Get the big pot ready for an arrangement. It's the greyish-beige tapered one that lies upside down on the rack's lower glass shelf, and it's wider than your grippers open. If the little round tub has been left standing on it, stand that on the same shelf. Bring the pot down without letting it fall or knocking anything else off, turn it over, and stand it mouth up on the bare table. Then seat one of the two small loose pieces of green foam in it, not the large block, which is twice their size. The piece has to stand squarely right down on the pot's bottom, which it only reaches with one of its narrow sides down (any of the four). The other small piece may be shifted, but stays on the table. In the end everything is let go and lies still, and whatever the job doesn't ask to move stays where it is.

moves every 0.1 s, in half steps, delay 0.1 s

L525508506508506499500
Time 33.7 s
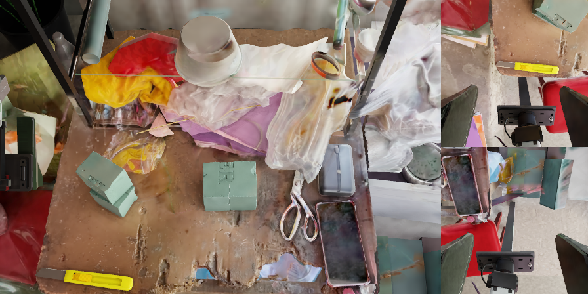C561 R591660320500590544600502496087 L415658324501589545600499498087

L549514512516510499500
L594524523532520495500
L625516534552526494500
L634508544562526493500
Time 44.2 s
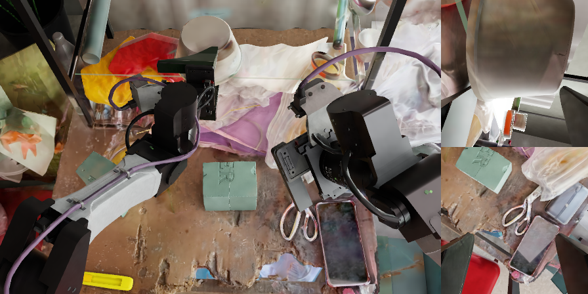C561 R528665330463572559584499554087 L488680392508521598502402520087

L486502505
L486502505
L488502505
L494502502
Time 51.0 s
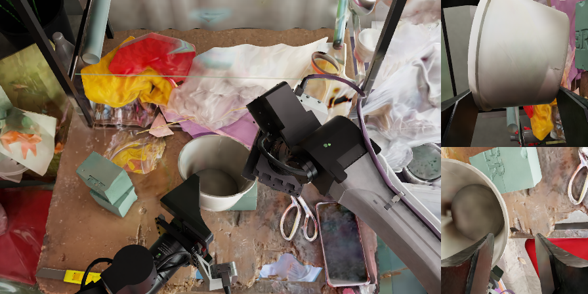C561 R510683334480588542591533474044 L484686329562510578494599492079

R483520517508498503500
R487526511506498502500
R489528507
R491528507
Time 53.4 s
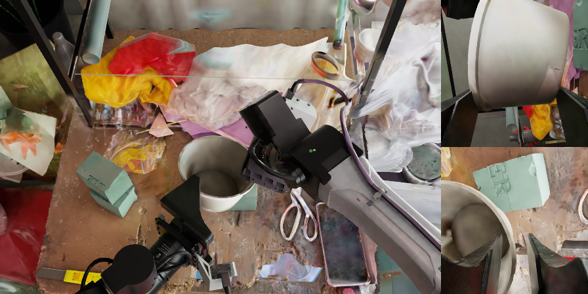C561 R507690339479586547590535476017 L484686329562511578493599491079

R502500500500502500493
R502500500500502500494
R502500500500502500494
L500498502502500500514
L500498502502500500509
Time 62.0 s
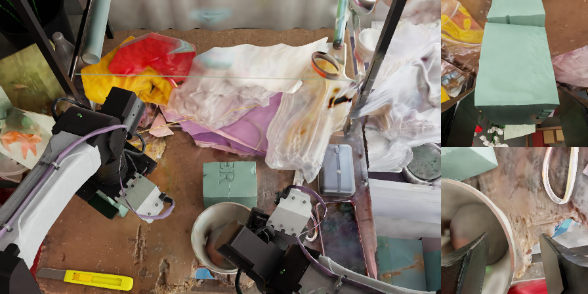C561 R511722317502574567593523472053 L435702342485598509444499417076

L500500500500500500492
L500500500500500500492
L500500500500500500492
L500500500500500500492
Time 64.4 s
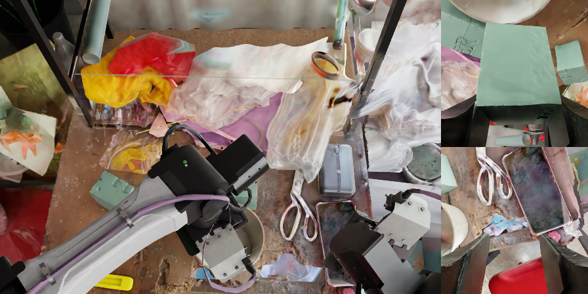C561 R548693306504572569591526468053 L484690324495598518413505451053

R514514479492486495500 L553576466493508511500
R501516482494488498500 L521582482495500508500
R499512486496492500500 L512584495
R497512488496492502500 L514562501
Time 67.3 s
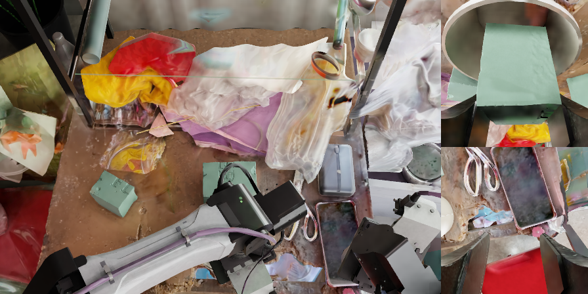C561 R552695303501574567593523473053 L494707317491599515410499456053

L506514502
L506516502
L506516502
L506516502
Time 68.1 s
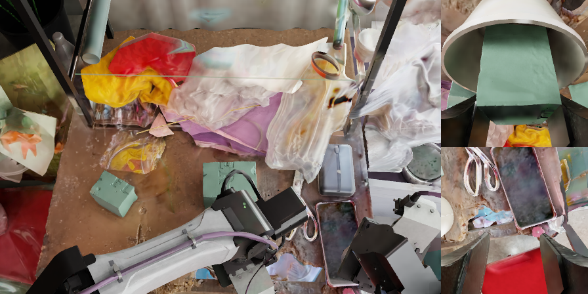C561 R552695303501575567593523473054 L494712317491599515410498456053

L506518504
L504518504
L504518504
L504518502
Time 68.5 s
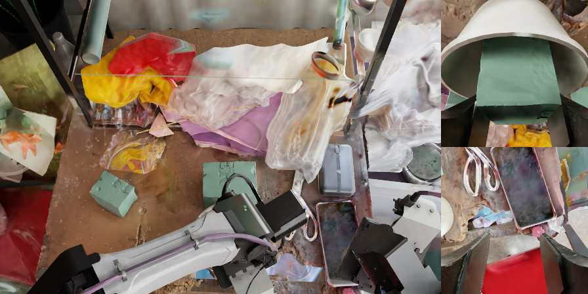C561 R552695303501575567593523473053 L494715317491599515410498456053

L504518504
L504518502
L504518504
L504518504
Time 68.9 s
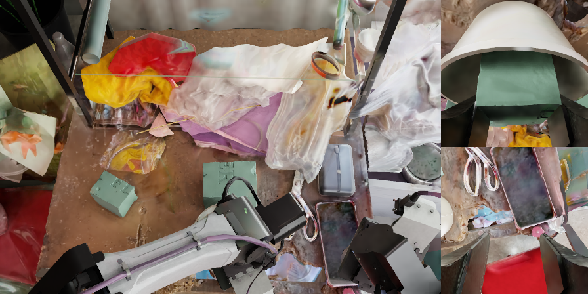C561 R552695303501575567593523473053 L494717317491599515410498456053

L504518504
L504520504
L504518504
L504518504
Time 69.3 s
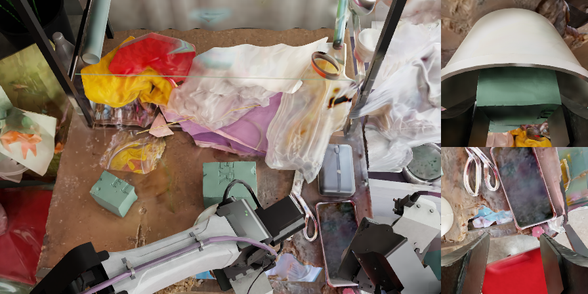C561 R552695303501575567593523473053 L494720317491599515410498456053

L504518504
L504522504
L500500500
L500500500
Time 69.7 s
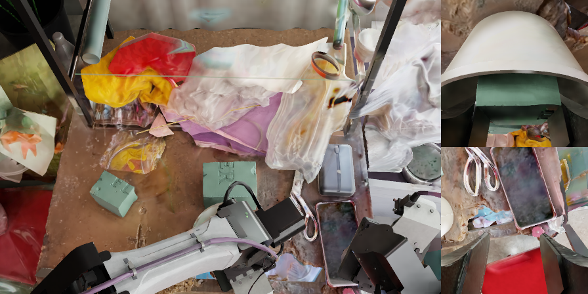C561 R552695303501575567593523473053 L494721317491598515410499456053

hold
hold
L500502500500500500517
L500502500500500500517
L502500500500500500512
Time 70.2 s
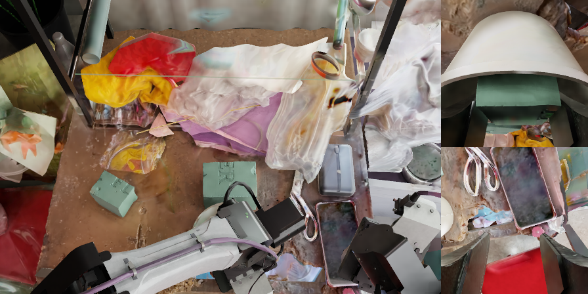C561 R552695303501575567593523473053 L494721317491598515410499456063

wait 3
L502480502
L502460502
L502434500
L498414498
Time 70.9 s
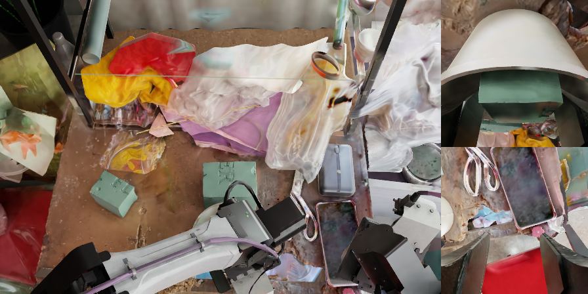C561 R552695303501575567593523473053 L495720317491598516410499456069

L490392495
L483376491
L481386487
L475406484496500506500
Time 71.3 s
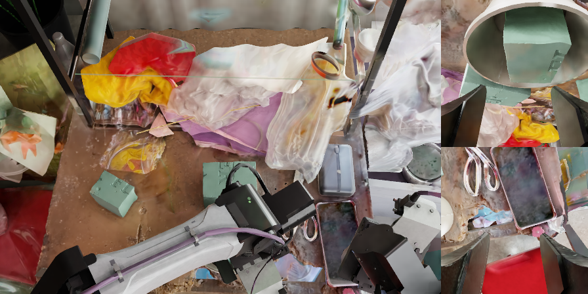C561 R552695303501575567593523473053 L498705319494598517410503456069

L468442480495500508500
L471462482495500508500
L477472486496500506500
L483472489
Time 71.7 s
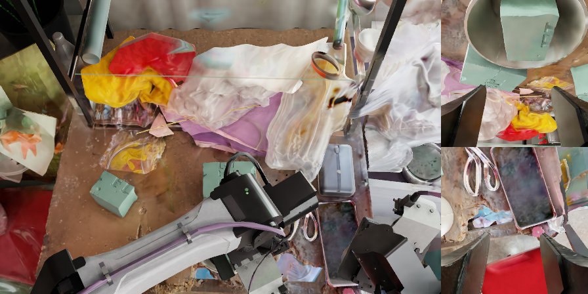C561 R552695303501575567593523473053 L497699318492598516410500456069

L487474493
L489474493
L492478495
L492482495
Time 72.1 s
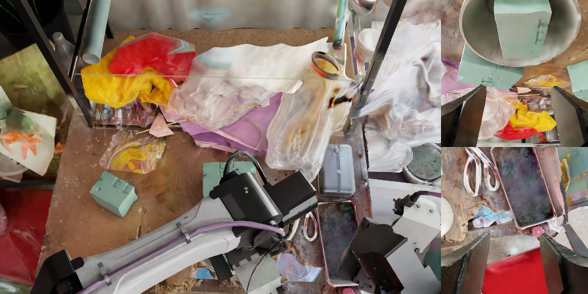C561 R552695303501575567593523473054 L496698318490598515410498456069

L494486496
L498486498
L500488500
L502494502
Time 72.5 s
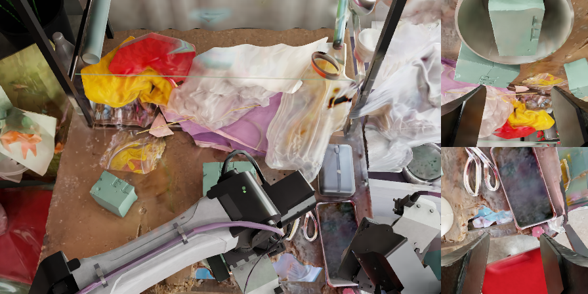C561 R552695303501575567593523473054 L495696317490598515410497456069

hold
hold
hold
hold
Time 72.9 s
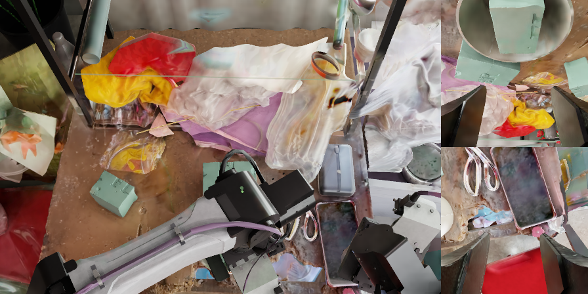C561 R552695303501575567593523473054 L495696317491598515410498456069

hold
hold
hold
hold
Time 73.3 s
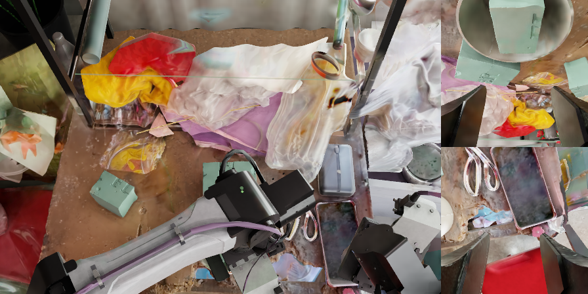C561 R552695303501575567593523473054 L495696317491598515410498456069

hold
hold
hold
hold
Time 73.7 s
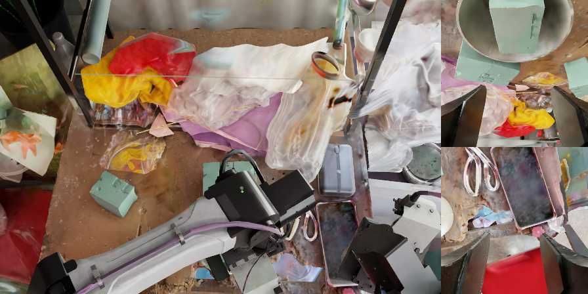C561 R552695303501575567593523473054 L495696317491598515410498456069

hold
hold
hold
hold
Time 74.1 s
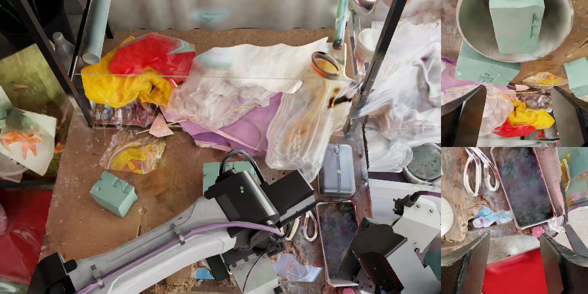C561 R552695303501575567593523473054 L495696317491598515410498456069

done
